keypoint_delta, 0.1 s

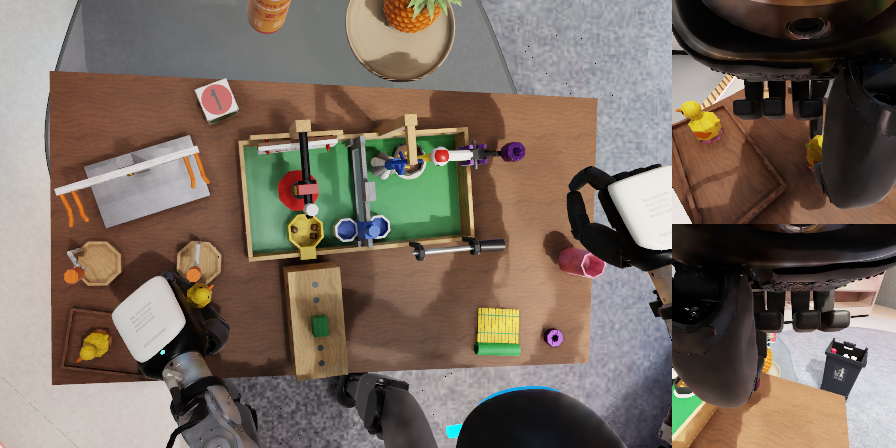R 451 710 10, -11 91 40, 22 41 -89, 0, tips -29 -88 198, -26 -104 208, -11 -72 124, 12 -75 124, 33 -86 130. L -46 820 -138, 21 97 12, -65 5 76, 31, tips 3 78 200, 4 127 207, 10 76 122, 32 81 120, 54 87 122. Camera 1016, 18 98 -5, 98 -18 0

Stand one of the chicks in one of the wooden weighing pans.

R500500500500500500500500500t500500500m500500500r500500500 L501496507513497484473502532t500500500i500500500m500500500
